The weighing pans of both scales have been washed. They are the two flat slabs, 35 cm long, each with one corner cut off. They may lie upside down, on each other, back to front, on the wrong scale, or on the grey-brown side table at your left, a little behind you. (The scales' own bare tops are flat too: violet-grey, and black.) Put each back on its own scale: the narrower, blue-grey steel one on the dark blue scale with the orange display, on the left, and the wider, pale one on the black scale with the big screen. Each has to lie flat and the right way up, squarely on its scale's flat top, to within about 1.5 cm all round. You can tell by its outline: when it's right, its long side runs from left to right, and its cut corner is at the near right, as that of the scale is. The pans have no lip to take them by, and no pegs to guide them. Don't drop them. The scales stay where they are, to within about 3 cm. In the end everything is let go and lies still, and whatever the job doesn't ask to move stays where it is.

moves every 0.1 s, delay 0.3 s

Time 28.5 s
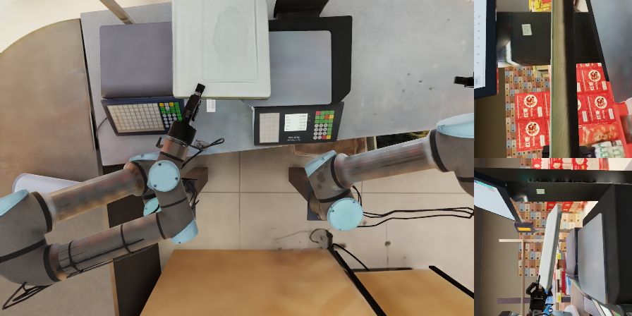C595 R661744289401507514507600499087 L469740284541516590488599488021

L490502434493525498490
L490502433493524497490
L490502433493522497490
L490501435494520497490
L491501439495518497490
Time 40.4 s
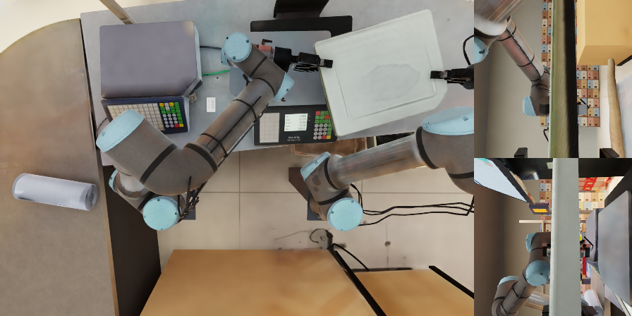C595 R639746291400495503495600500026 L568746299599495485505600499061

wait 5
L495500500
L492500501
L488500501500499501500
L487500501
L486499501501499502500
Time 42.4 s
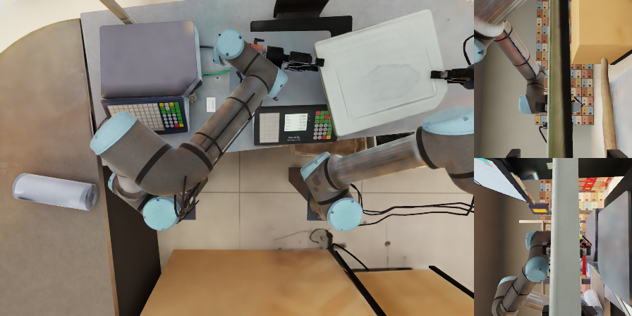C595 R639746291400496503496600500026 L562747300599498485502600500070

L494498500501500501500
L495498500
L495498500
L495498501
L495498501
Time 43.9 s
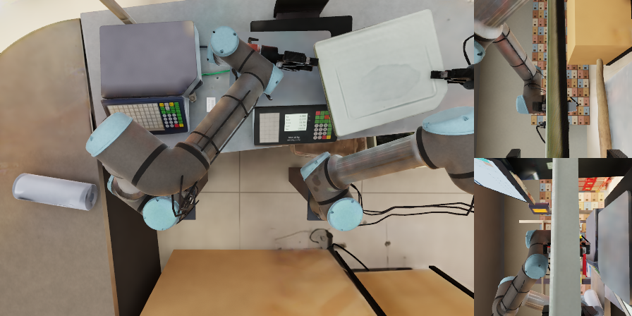C595 R639746291400495503495600500026 L557747300599500485500600500070

L500498500
hold
hold
hold
hold
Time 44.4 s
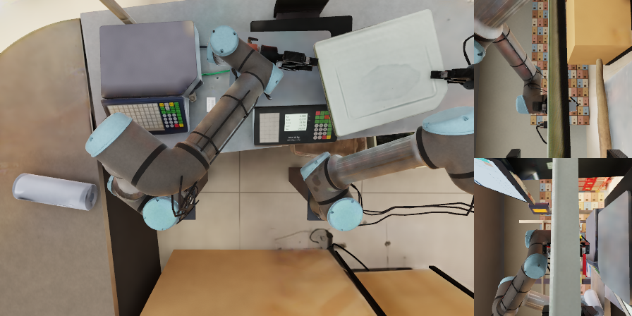C595 R639746291400495503495600500026 L557747300599500485500600501070

hold
L498499499500498500500
L491496495498494502500
L479493489496488504500
L464493482493482506500
L446497475491475509500
L426505468489470511500
L407517462489466514500
L390531457489464516500
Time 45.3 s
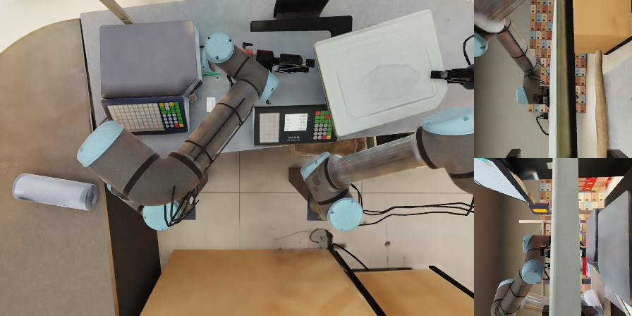C595 R639746291400495503495600500026 L553745298600502494498600498070

L379544454490463517500
L404540464492472514500
L402546465494474514500
L406548467495476513500
L411548469496478513500
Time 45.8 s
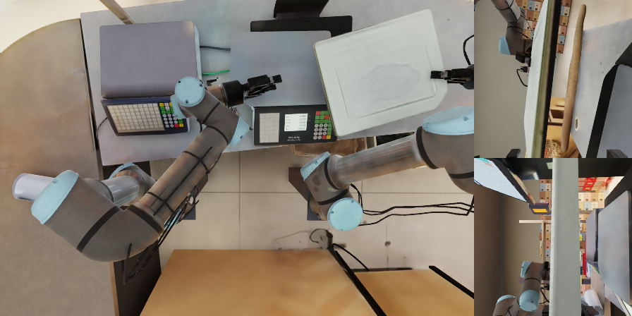C595 R639746291400495503495600500026 L526749287595517527487598484070

L427541474497483510500
L449530482498488507500
L469519489498493504500
L484511494499497503500
L492506496
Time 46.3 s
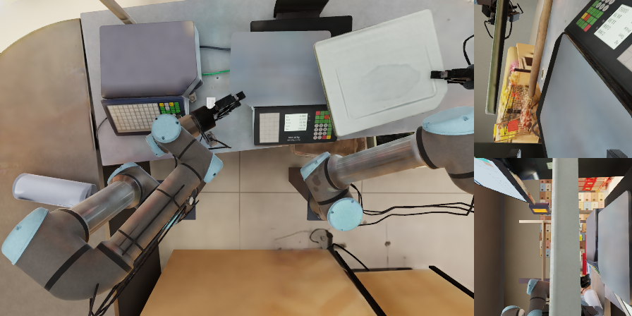C595 R639746291400495503495600500026 L499762278582530548480595475070

L497504498
L498502499
L499502499
hold
hold
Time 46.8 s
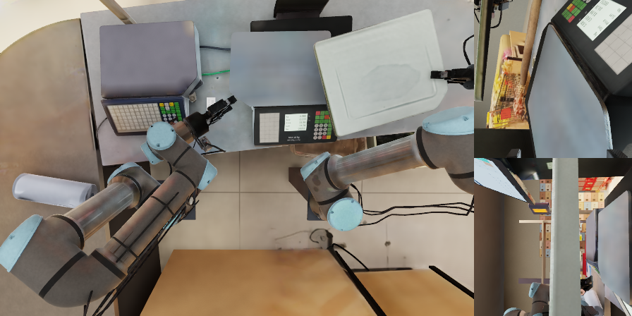C595 R639746291400495503495600500026 L493765276579533551478594474070

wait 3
L500505502501498499500
L500511503502497498500
L500516505503496498500
L500516504503496498500
L500518505504496498500
L500519506505495497500
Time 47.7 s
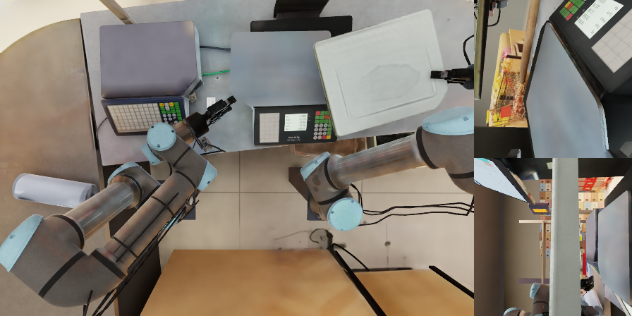C595 R639746291400495503495600500026 L493767276579533552478594474070

L500521507505495497500
L500518507505495497500
L500518508506494497495
L501518510507493496495
L501519512509492495495
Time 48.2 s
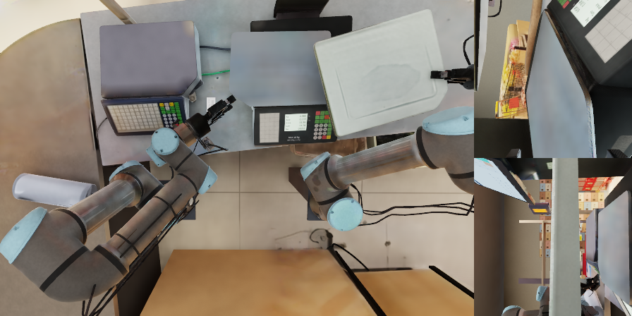C595 R639746291400495503495600500026 L493772278577528557482596477070

L501516510508493496490
L502513513509491494500
L503511515511490493500
L504509515511489493500
L507506516512489492500
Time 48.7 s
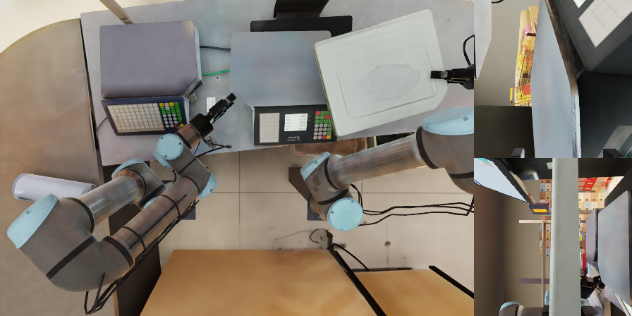C595 R639746291400495503495600500026 L493778281574520565487598484065

L510504517512488492500
L510502514511490493500
L514501511508492495485
L517500507505495497485
L519500504502497498485
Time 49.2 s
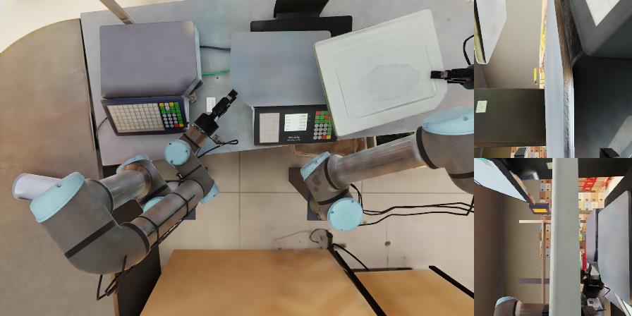C595 R639746291400495503495600500026 L495780286567507574496600495060

L516500503
L513499504500500499488
L509500503500500499460
L506500502500500500460
L503500501500500500460
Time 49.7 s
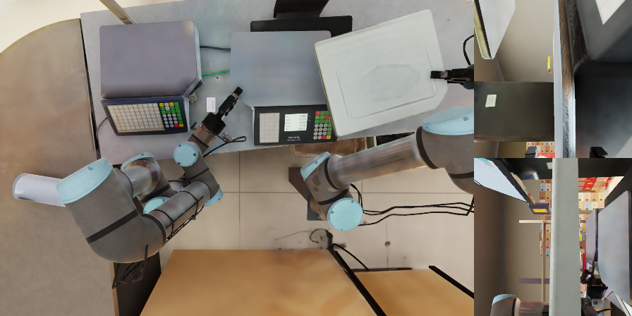C595 R639746291400495503495600500026 L499780288563501578499600500045

L502500501500500500461
L501500501500500500475
L501500500500500500484
L499497498500500500483
L499498498500500500483
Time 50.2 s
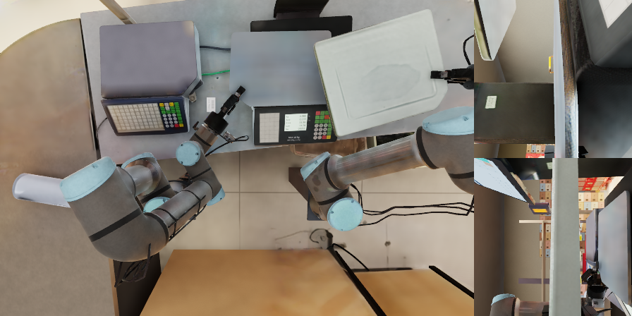C595 R639746291400495503495600500026 L500780288563500578500600500017

L499498498
L499498499
hold
hold
L500495500
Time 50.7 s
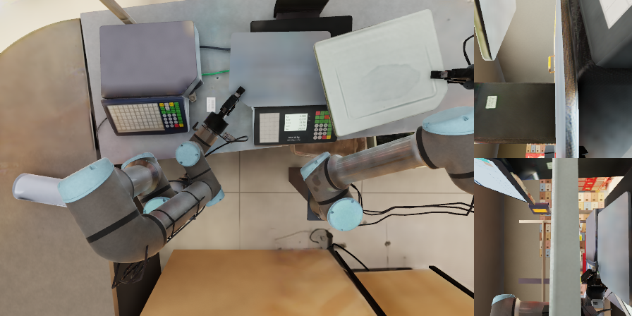C595 R639746291400495503495600500026 L500780288563501578499600500017

L500492500
L501483500
L501475500
L501468500
L501464500
